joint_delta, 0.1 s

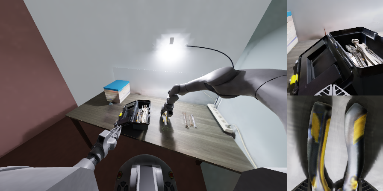R joints 25 -21 -141 -59 -28 28 22, 532 -208 21, 34 -1 -94, 2 100 0, 61. L joints 124 11 -7 -133 -1 4 -13, 280 201 131, 93 -25 -28, -30 -95 -14, 0. Base. Camera -120 25 652, 86 0 -51, 0 -100 1

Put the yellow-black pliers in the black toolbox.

R510494500487500501506459 B500500500
